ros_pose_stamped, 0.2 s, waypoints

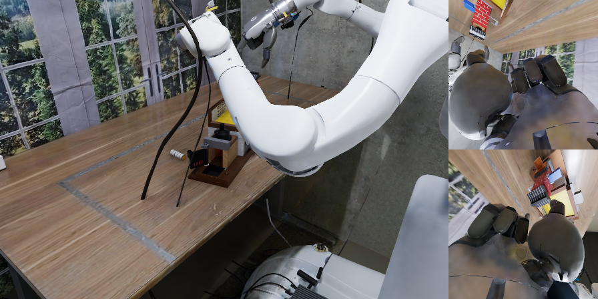R 532 -125 255, 2 1 -100, -95 -30 -3, 58, tips -77 -126 231, -75 -197 231, -38 -144 129, -10 -143 128, 2 -156 117. L 558 48 314, -2 -66 -75, 100 -7 4, 61, tips -72 128 225, -71 201 225, -30 148 125, -9 148 127, 6 160 114. Camera -58 863 550, 51 -71 -48, -81 -58 0
right_pose: {position: {x: 0.5324, y: -0.1255, z: 0.2545}, orientation: {x: -0.805, y: 0.593, z: -0.005, w: 0.012}}
right_gripper: {position: 0.0582}
right_thumb: {thumb_x: -0.0769, thumb_y: -0.1257, thumb_z: 0.2309}
right_index: {index_x: -0.0749, index_y: -0.1970, index_z: 0.2313}
right_middle: {middle_x: -0.0383, middle_y: -0.1436, middle_z: 0.1287}
right_ring: {ring_x: -0.0105, ring_y: -0.1432, ring_z: 0.1284}
right_little: {little_x: 0.0017, little_y: -0.1560, little_z: 0.1170}
left_pose: {position: {x: 0.5584, y: 0.0480, z: 0.3142}, orientation: {x: 0.689, y: 0.633, z: -0.246, w: 0.252}}
left_gripper: {position: 0.0611}
left_thumb: {thumb_x: -0.0721, thumb_y: 0.1281, thumb_z: 0.2245}
left_index: {index_x: -0.0713, index_y: 0.2013, index_z: 0.2247}
left_middle: {middle_x: -0.0303, middle_y: 0.1484, middle_z: 0.1246}
left_ring: {ring_x: -0.0090, ring_y: 0.1482, ring_z: 0.1270}
left_little: {little_x: 0.0065, little_y: 0.1599, little_z: 0.1137}

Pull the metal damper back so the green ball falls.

right_pose: {position: {x: 0.5321, y: -0.1286, z: 0.2741}, orientation: {x: -0.830, y: 0.556, z: -0.038, w: 0.016}}
right_gripper: {position: 0.0605}
right_thumb: {thumb_x: -0.0765, thumb_y: -0.1265, thumb_z: 0.2309}
right_index: {index_x: -0.0745, index_y: -0.1961, index_z: 0.2313}
right_middle: {middle_x: -0.0383, middle_y: -0.1437, middle_z: 0.1286}
left_pose: {position: {x: 0.5751, y: 0.0784, z: 0.2987}, orientation: {x: 0.702, y: 0.644, z: -0.201, w: 0.229}}
left_gripper: {position: 0.0640}
left_index: {index_x: -0.0712, index_y: 0.2012, index_z: 0.2247}
